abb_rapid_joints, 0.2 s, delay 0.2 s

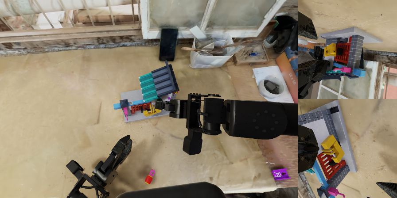R joints -100 -62 107 -139 35 0 48, 400 -41 123, 44 45 -78, -11 89 45, 9. L joints 44 66 -28 -147 118 -24 -17, 282 78 81, 79 -61 -10, 17 5 98, 45. Camera 164 16 718, 40 -3 -91, -7 -100 0
T_ROB_R: MoveAbsJ [-100.1,-62.3,107.1,-139.1,34.7,0.1,47.5], vmax, fine, tool0;
T_ROB_R: g_MoveTo 8.7;
T_ROB_L: MoveAbsJ [43.6,66.4,-28.0,-146.7,118.3,-24.5,-17.0], vmax, fine, tool0;
T_ROB_L: g_MoveTo 45.4;

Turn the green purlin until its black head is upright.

T_ROB_R: MoveAbsJ [-103.5,-49.1,105.7,-137.6,32.8,2.2,67.7], vmax, fine, tool0;
T_ROB_R: g_MoveTo 0.0;
T_ROB_L: g_MoveTo 45.6;
